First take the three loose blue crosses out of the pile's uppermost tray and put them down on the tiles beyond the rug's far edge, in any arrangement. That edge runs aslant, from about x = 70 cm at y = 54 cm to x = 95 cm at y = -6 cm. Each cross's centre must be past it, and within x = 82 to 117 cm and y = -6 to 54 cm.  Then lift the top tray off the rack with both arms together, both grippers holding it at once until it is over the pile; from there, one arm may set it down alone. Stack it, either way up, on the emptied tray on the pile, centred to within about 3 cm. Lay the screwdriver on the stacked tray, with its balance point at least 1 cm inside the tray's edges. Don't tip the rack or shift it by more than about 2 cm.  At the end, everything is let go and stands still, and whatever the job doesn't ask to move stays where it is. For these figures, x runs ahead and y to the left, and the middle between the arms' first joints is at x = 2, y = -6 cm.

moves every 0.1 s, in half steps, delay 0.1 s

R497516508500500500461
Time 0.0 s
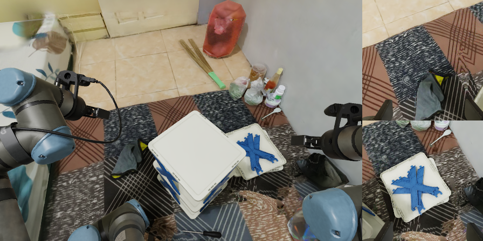C555 R599636321509588546598500482088 L425637351510588547598499481088

R495534514500500500461
R488564529498498500462
R487580535496498500479
R480608548494496500495
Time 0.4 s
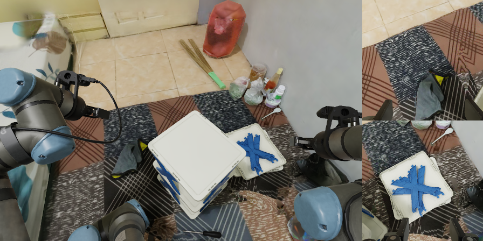C555 R598644325508589546598500483050 L425637351510588547598499481088

R478624554494494500500
R475640558494494500500
R477642558494494502500
R476644556492494503500
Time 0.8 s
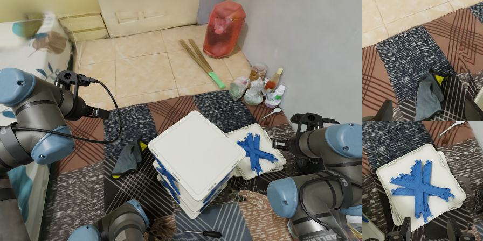C555 R594666334507590543599499486048 L425637351510588547598499481088

R478646554492492503500
R481638542492494501500
R487630533494494500500
R491604519
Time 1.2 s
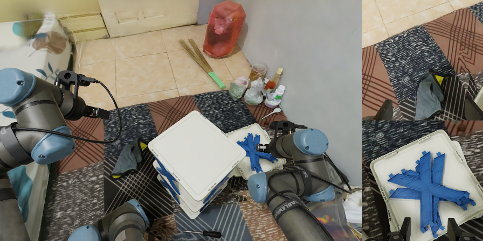C555 R591692343504592539599500490048 L425637351510588547598499481088

R495586512
R498554504
R498538502
R498516500
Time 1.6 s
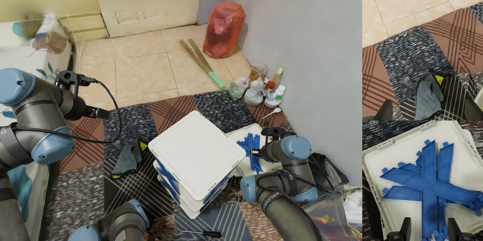C555 R590706346504593538600500491048 L425637351510588547598499481088

R498508500
hold
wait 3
R502518498
R504536498
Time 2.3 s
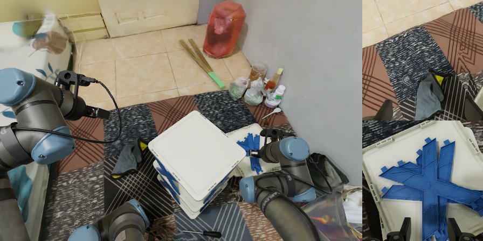C555 R590708346503593538600500491048 L425637351510588547598499481088

R508562495
R508570497498502500500
R506568498
R502558498
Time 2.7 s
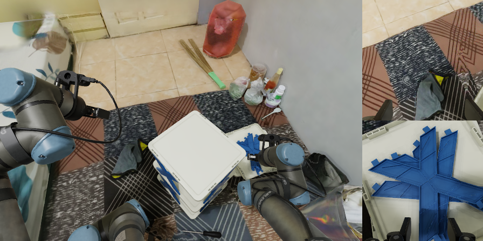C555 R591718345504593537600500490048 L425637351510588547598499481088

R502540498
R502528498
R500516500
R500512498
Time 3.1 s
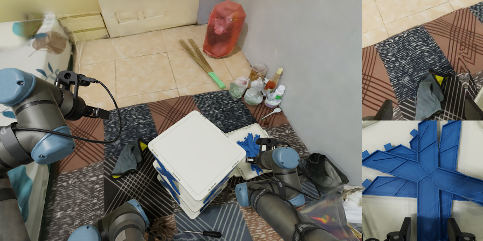C555 R591725345504593537600500490048 L425637351510588547598499481088

R500506500500500500460
R500502500500500500460
R500500500500500500460
R500500500500500500470
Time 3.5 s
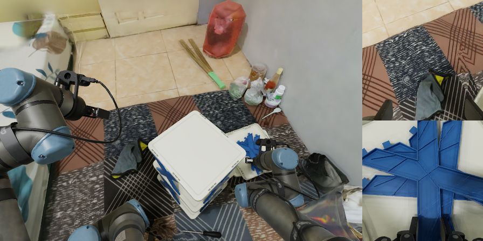C555 R591726345504593537599500490030 L425637351510588547598499481088

R500500500500500500470
R500500500500500500470
R500484500 L513504511500502500472
R500470500 L528506522500502500472
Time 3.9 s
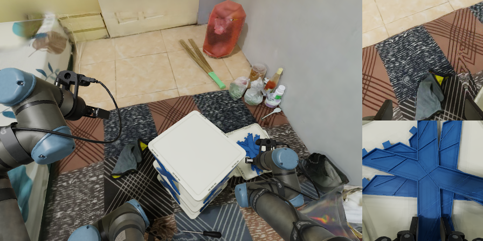C555 R591726345504593537599500490030 L425637351510588547598499481087

R500438502 L553512542500512500474
R500418502500498500490 L568516553498522502490
R497384512500478500490 L590524571498542504500
R494368521500460500490 L603528582498554504500
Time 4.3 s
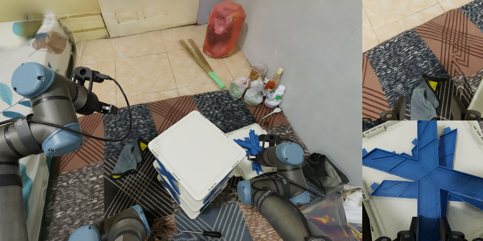C555 R591712345503593537600500493030 L436640360515588545595499469059

R484358545500440500490 L616532591498566504500
R473364562500434502490 L620534593496568504500
R452408598500430502490 L620536591496568506500
R437452619500430502490 L618538591496566506500
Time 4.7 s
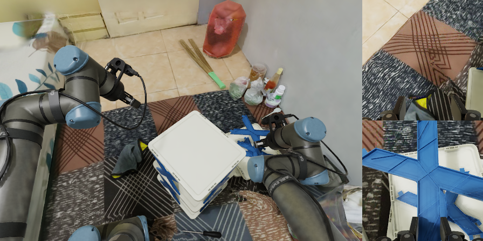C555 R587690354490593535596500527030 L455645375528589535577501437059

R424506634500430500490 L617542589498566504500
R422526633500430500490 L618544591498568504500
R416546627500430500490 L617550587498568504500
R413550623500430500490 L615550589496568506500
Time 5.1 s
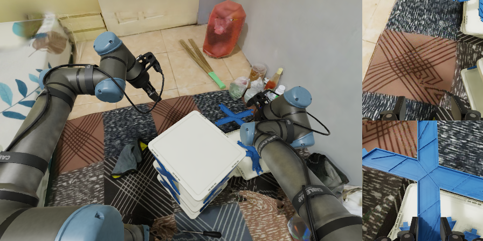C555 R574690377475593528575500566030 L476653391537591520544502410059

R403550616500430500490 L611562583496568504500
R398546610500432500490 L609568584496568504500
R391532593500436500490 L592580569498560504500
R392520579500442500490 L577586558498550504500
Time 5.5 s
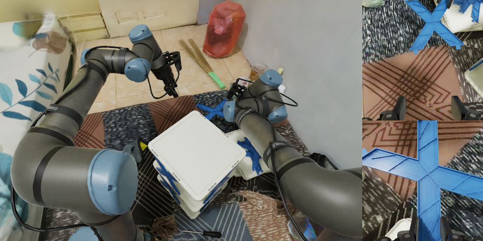C555 R557698398466593515540500592029 L496664406539592502503501400059

R404504550500460500490 L547582534498532502500
R418494533500476502490 L532572524498518500500
R447490512500492502490 L513550509
R462488507 L506540504
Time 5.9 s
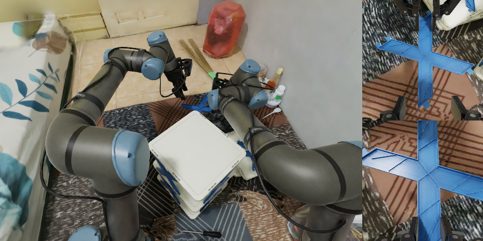C555 R540699407463593507518500598029 L505678413537593494484500401059

R484494501 L502520500
R492496501 L502510500
hold
hold
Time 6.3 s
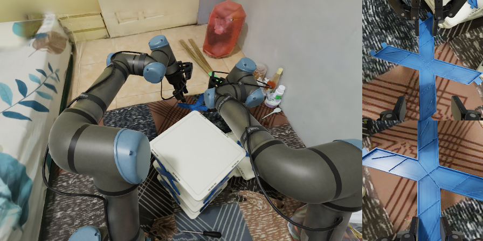C555 R537698408463593506517500599029 L505681413537593493483500401059

hold
L498518500
L496534500
L494556498
L494566500500498500500
L496566498
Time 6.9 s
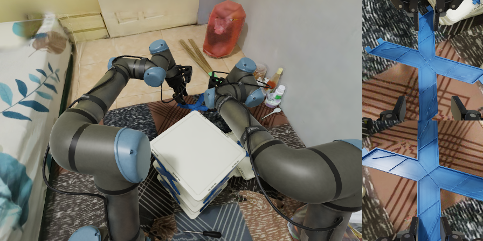C555 R537698408463593506517500599029 L505688413537593494483500401059

L498560500
L498542500
L498532500
L498518500
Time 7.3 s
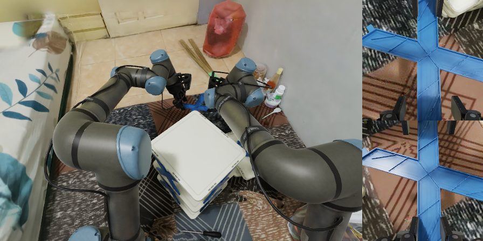C555 R537698408463593506517500599029 L504698413537593494484500401059

L498516500
L498508500500500502460
L498504500500500502460
L498502500500500500460
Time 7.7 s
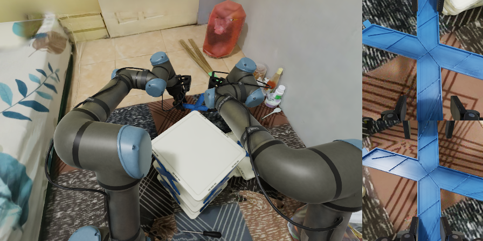C555 R537698408463593506517500599029 L504700413537593494484500401041

L500500500500500500460
L500500500500500500470
L500500500500500500470
L500500500500500500470
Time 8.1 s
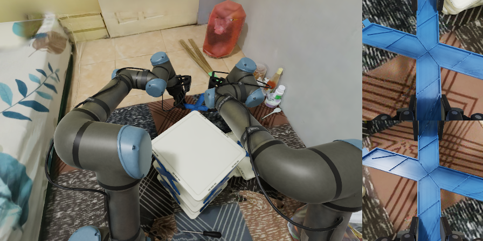C555 R537698408463593506517500599029 L504700413537593494484500401030

hold
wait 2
R500500500500498500519
R500500500500498500519
R504490500500498500519
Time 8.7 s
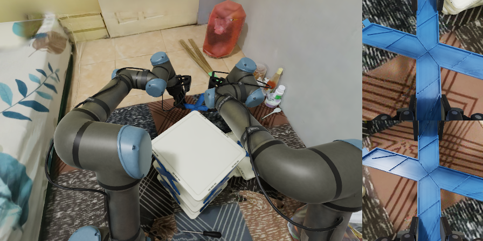C555 R537698408463593506516500599037 L504700413537593494484500401030

R508480499500500500512
R520454494500504500500 L488500501
R529436490500506500500 L476500504
R552416472500526500500 L445500512500496500490
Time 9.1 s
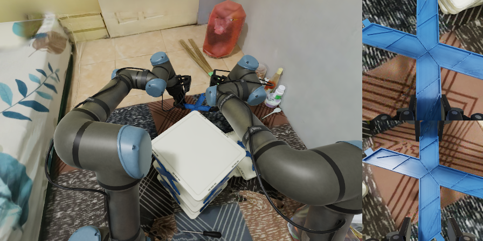C555 R539694407463593506517500598048 L503700413537593494484500401030

R567410457500544500500 L425498520500490500490
R586422427500566500500 L390502533500470500490
R593440412500574500500 L373504540500454500490
R600472394500578498500 L352510552500436500490
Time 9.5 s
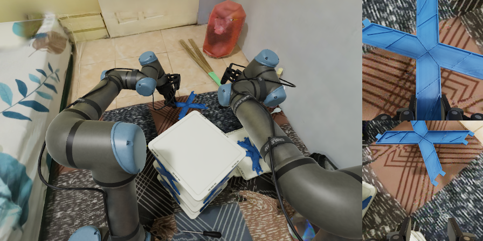C555 R551679398466593517545501589048 L488701417537593498495499400030

R597490388500578498500 L348512558502432500490
R597512382500578500500 L347518566502428500490
R595520382502578500500 L351520568500428500490
R591534384500578500500 L353526572500428500490
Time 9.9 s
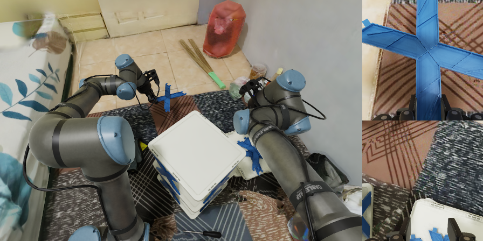C555 R571678375480593532586501551048 L458704430534593516543500410030

R589542385500578500500 L353534572500428500490
R584560391500578500500 L353540574500430500490
R580572395502578500500 L355542574500430500490
R564590417500570498500 L358550576500428500490
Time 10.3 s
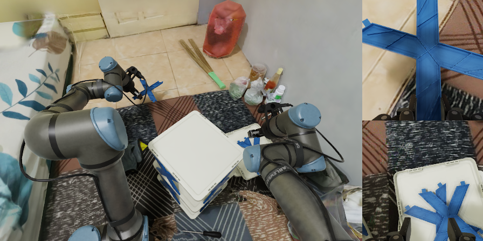C555 R586688354498593537600500504048 L431711443523593529578500437030

R549598436500562500500 L361558573500428500490
R527592464500540500500 L379580562500434500490
R516582479500524500500 L396594552500442500490
R506556494500508500500 L434596533500462500490
